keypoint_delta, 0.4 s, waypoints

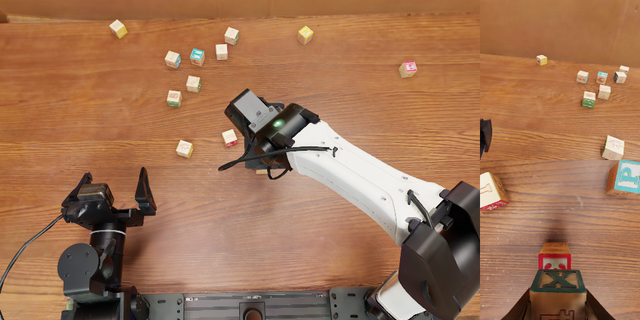R 58 680 243, 0 97 24, 100 0 3, 29. L -232 604 173, -5 11 99, 99 -8 6, 96. Camera 790, 0 95 32, 100 0 0

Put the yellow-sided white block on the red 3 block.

R499503502512501500491500500 L500500500500500500500500500
